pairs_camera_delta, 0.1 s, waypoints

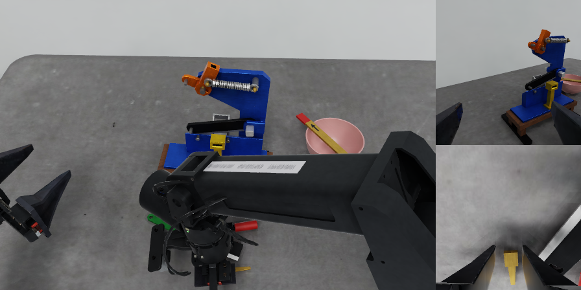R 5 206 628, 14 64 75, -3 -76 65, 23. L -241 28 525, 59 -60 54, 81 43 -40, 80. Camera 618, 0 -67 -74

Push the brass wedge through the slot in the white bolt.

R: position x=-2 y=+0 z=+0 rotation rx=-0.2 ry=+0.6 rz=+0.4 grip=+2 | L: position x=+0 y=+0 z=+0 rotation rx=+0.1 ry=+0.1 rz=+0.3 grip=+1
